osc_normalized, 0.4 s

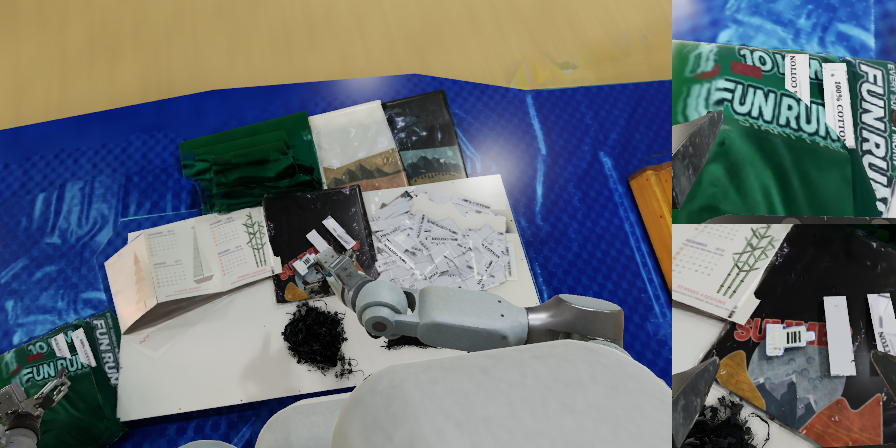R 378 72 189, 53 36 -77, 56 -83 0, 100. L 204 730 165, 64 28 -72, 40 -92 0, 101. Camera 103 66 1190, 35 -5 -94, -14 -99 0

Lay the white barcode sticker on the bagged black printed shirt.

done
